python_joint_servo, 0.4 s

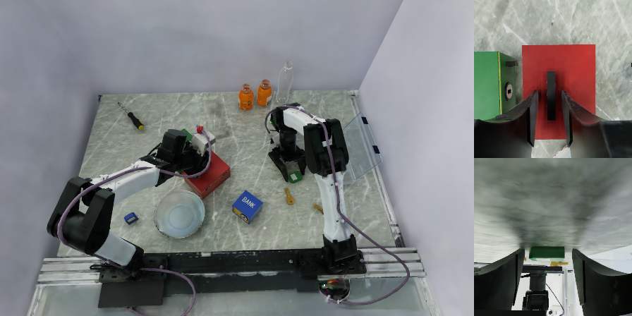R joints 15 138 103 -77 2 -7, 321 -233 10, -34 -14 -93, 38 -92 0, 62. L joints -27 87 46 -2 16 14, 325 99 90, 51 -56 -65, -73 -68 1, 31. Camera -175 -1 952, 52 -2 -85, -3 -100 0
right.servo_j([0.257, 2.401, 1.795, -1.348, 0.039, -0.128])
right.gripper.move(0.062)
left.servo_j([-0.477, 1.526, 0.800, -0.040, 0.271, 0.242])
left.gripper.move(0.031)

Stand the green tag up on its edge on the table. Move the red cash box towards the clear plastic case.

right.servo_j([0.259, 2.396, 1.782, -1.336, 0.039, -0.131])
left.servo_j([-0.478, 1.524, 0.806, -0.041, 0.269, 0.240])
left.gripper.move(0.030)
